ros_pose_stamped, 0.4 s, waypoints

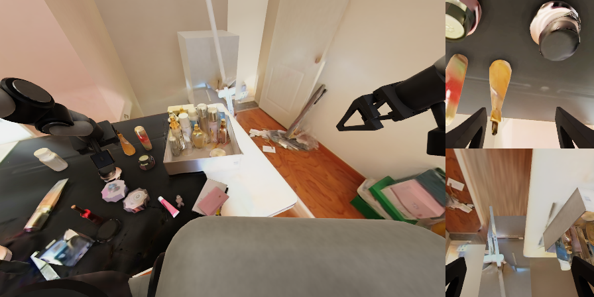R 350 -250 313, 42 19 -89, -41 91 0, 89. L 408 470 155, 34 26 -90, -61 79 0, 58. Base. Camera 62 60 508, 70 1 -71, 2 -100 1
right_pose: {position: {x: 0.3497, y: -0.2497, z: 0.3134}, orientation: {x: -0.206, y: 0.950, z: 0.049, w: 0.231}}
right_gripper: {position: 0.0892}
left_pose: {position: {x: 0.4085, y: 0.4699, z: 0.1547}, orientation: {x: -0.317, y: 0.922, z: 0.071, w: 0.209}}
left_gripper: {position: 0.0580}
base: {forward: 0.0000, left: 0.0000, turn_left: 0.000}

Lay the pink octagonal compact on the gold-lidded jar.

right_pose: {position: {x: 0.3497, y: -0.2497, z: 0.3132}, orientation: {x: -0.206, y: 0.950, z: 0.049, w: 0.231}}
left_pose: {position: {x: 0.3560, y: 0.4578, z: 0.1388}, orientation: {x: -0.336, y: 0.934, z: 0.035, w: 0.115}}
left_gripper: {position: 0.0734}
